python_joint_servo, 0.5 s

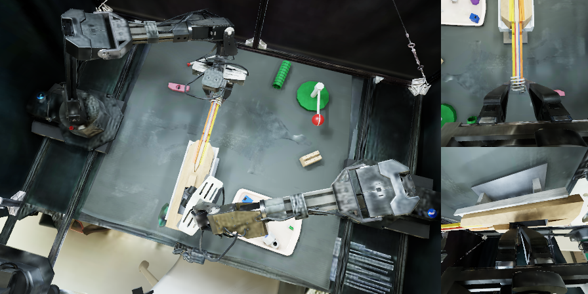R joints 25 27 -12 -27 58 -128, -156 68 137, 21 44 -87, -95 28 -9, 0. L joints 33 26 -10 -26 90 124, 144 68 124, -52 0 -85, -2 100 1, 33. Camera -204 -40 936, 24 7 -97, 26 -97 0
right.servo_j([0.429, 0.468, -0.215, -0.468, 1.012, -2.238])
right.gripper.move(0.000)
left.servo_j([0.572, 0.462, -0.166, -0.454, 1.575, 2.163])
left.gripper.move(0.033)

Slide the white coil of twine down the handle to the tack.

right.servo_j([0.405, 0.437, -0.168, -0.464, 0.985, -2.257])
left.gripper.move(0.000)
